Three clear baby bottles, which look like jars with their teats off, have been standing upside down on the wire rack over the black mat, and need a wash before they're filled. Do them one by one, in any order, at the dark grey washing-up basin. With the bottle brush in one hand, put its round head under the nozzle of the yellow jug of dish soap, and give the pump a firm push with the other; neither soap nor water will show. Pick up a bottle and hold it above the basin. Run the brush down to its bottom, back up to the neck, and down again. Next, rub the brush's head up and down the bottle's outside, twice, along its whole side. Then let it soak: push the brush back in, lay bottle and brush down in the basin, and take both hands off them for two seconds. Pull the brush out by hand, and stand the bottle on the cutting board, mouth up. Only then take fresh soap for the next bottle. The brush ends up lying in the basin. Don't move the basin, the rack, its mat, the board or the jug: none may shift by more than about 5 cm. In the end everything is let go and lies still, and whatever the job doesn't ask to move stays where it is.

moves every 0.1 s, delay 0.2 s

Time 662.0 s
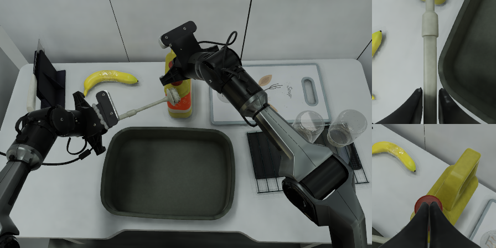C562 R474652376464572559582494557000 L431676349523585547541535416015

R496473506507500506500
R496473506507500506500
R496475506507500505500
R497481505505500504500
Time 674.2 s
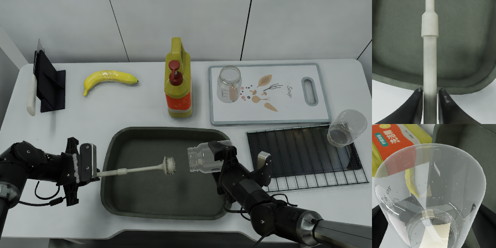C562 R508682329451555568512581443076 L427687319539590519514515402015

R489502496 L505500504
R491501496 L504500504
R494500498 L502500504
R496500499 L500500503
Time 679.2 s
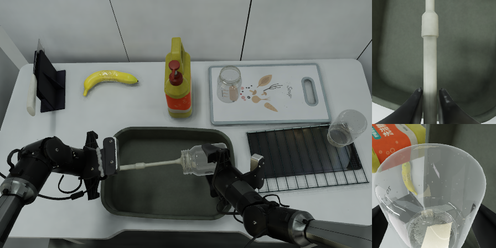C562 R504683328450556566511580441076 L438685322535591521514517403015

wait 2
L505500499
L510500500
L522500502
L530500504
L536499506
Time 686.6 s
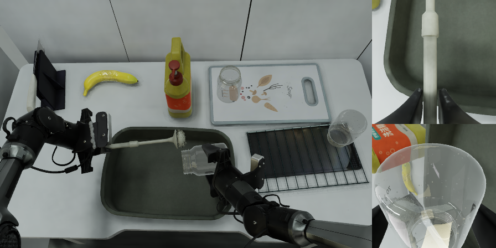C562 R504683328450556566511580441076 L434684336537591520513516402015

L508504495
L510503495
L521502498
L530503501
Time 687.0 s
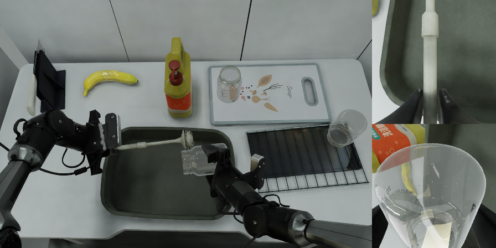C562 R504684328450556566511580441076 L439684335537591521515516402015

L537503503
L539503505
L540503506
L540503507
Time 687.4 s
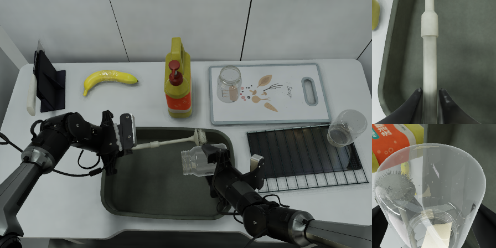C562 R504684328450556566512580441076 L449684335537590522516517403015

R500499501 L532503505
L524504504
L508504502501502502490
L497504501501503502490
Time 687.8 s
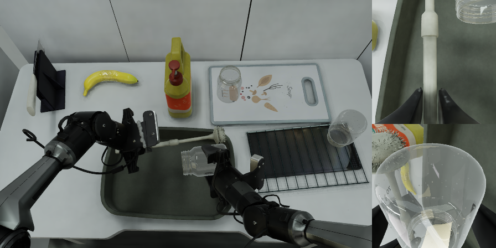C562 R504684328450556566512580441076 L460684336536591521517516403015

L482504499501503502490
L470504497501503502490
L462503494500503502490
L460502493
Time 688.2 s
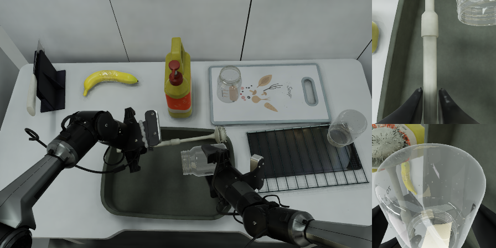C562 R504683328450556566511580441076 L456684337536591522516517403015

L461502492
L462502491
L470502492
L478502493
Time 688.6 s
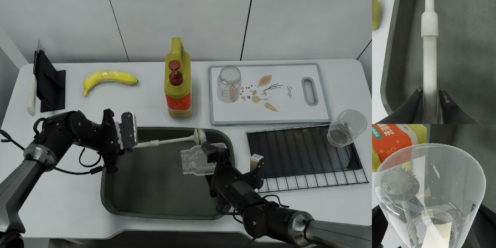C562 R504683328450555567511580442076 L443684336535591522516518403015

L494502496
L506501498
L521501500
L533501502
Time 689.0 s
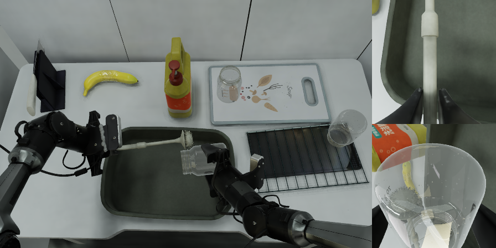C562 R504683328450556567511580442076 L438684335535591522515517403015

L540501504
L541503506
L540504506
L539504506
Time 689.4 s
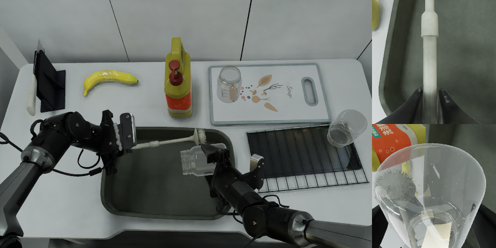C562 R504683328450556566512580441076 L449684336536591522516517403015

L531504505
L524504504
L509504502
L497504500
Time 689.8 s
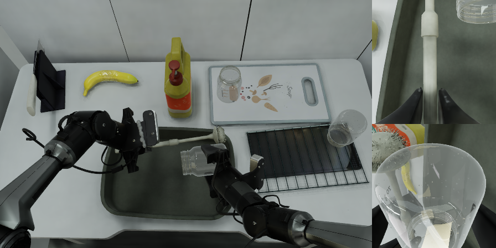C562 R504684328450556566512580441076 L460684337536591521517516403015

L481504498501502502490
L469504496501503502490
L461503494501503501490
L460502493
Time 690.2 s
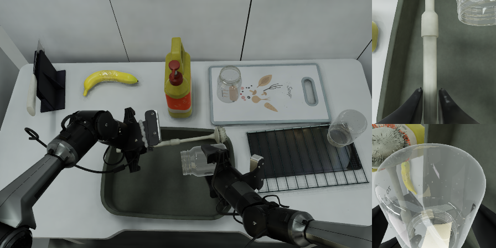C562 R504683328450556566512580441076 L458684337536591522516517403015

L460501492
L460502492500502501490
L461502490
L461502488
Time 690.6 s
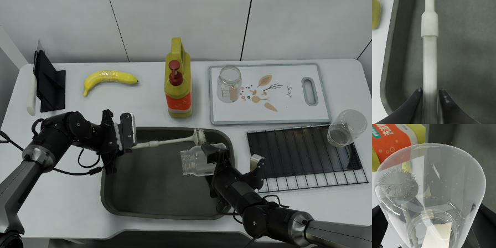C562 R504683328450556566511580441076 L444684336536591522516518403015

L461502488
L461501489
L474503481
L486504474
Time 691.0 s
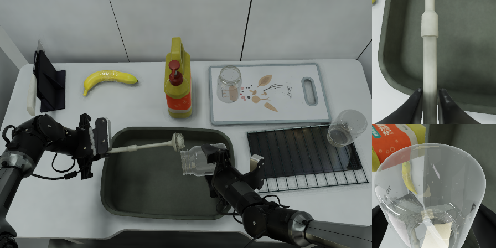C562 R504683328450556566511580441076 L429684333535591522515518403015

L496505474
L504504479
L509504485
L511503488
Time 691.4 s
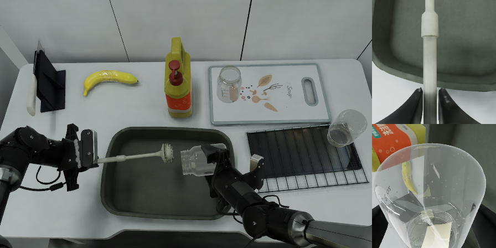C562 R504683328450556566511580441076 L425685326535591522514518403015

L510503490
L508503493
L505502496
L506502499
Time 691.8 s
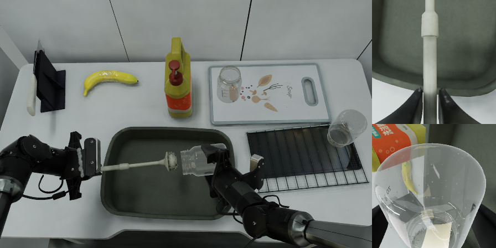C562 R504683328450556566511580441076 L428686321536591520513517402015

L507502502
L508502502
L507502502
L504502502
